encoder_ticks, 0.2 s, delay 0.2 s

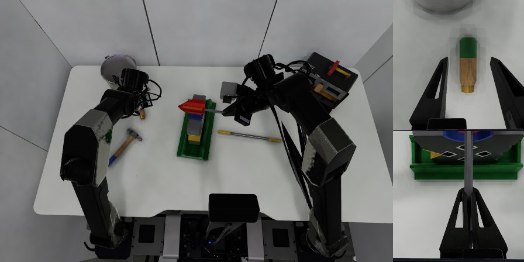R joints 31 127 -132 67 30 -44, 349 -26 164, 9 63 -77, 99 -14 0, 8. L joints -12 116 -84 29 14 -26, 436 282 60, 49 15 -86, 31 -95 1, 47. Camera 8 42 824, 39 3 -92, 3 -100 -2
2396,3494,550,2813,2389,1548,8,1910,3363,1089,2383,2209,1749,47

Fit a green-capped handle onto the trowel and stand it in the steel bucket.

2396,3494,550,2813,2389,1548,0,1907,3377,1167,2291,2209,1746,48
